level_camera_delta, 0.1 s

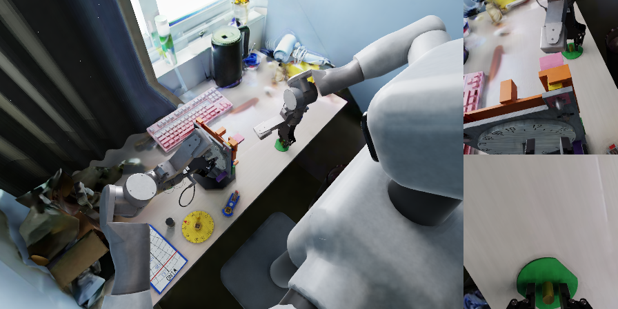R 209 780 531, 0 100 0, -41 0 91, 23. L -58 587 354, 55 52 65, 63 26 -74, 25. Camera 798, 0 85 52, 100 0 0

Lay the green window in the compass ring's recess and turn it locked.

R500504500500500500499 L500500500500500500501
